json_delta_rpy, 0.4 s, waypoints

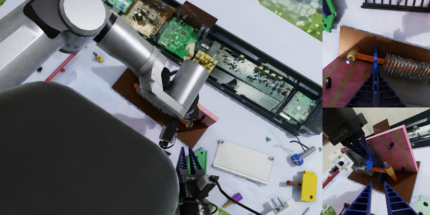R 207 -128 117, 78 59 -20, 45 -76 -47, 25. L 293 -34 121, -5 -1 -100, -19 98 0, 6. Camera 145 -71 989, 15 10 -98, 54 -84 0

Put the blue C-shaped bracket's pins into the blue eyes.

{"right": {"position": {"x": 0.0, "y": -0.2, "z": -0.1}, "grip": 0.25}, "left": {"position": {"x": -0.4, "y": 5.3, "z": 0.0}, "rotation": {"roll": 0.1, "pitch": 0.2, "yaw": -11.5}, "grip": 0.00}}
